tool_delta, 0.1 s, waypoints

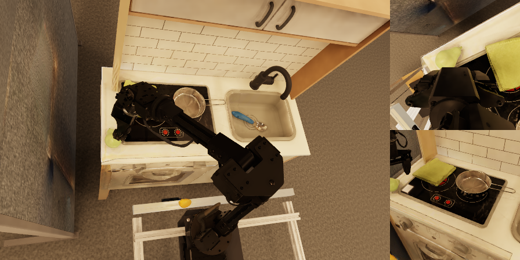R 37 636 261, -8 99 -9, 36 11 93, 52. Camera 700, 30 87 39, 95 -32 0

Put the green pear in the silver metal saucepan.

R506485500502500490501
